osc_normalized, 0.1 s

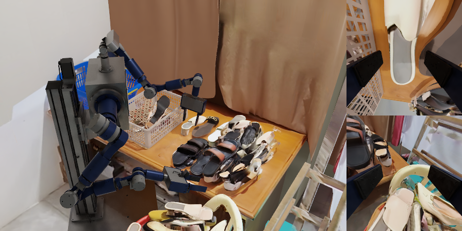R 395 -405 163, 94 -1 -35, 9 -96 27, 86. L 468 238 63, -14 -7 -99, 80 -59 -8, 78. Camera 113 -1492 1312, 12 82 -56, 99 -14 0

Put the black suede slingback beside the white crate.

[0.000, 0.000, 0.000, 0.000, 0.000, 0.000, -1.00, 0.000, 0.004, 0.034, 0.000, 0.000, 0.000, -0.80]
